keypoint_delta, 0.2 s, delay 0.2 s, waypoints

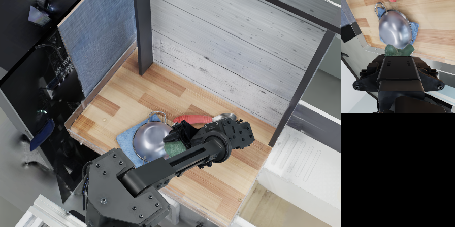R 13 768 319, -65 75 15, 53 58 -62, 41. Camera 858, 0 89 45, 100 0 0

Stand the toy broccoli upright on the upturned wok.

R493507520480467497463471504
